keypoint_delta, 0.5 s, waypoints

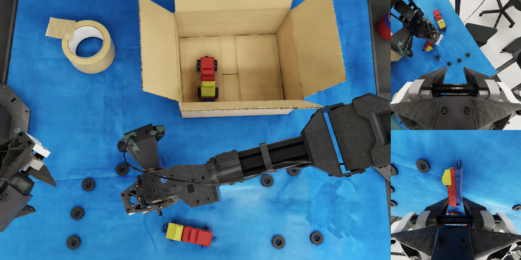R -47 761 29, 1 100 0, 93 -1 36, 32. L -246 599 16, 38 88 -28, -60 1 -80, 43. Camera 789, 2 98 21, 100 -2 0

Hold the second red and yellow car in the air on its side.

R502473499513500505485501494 L504508504518485482514493501
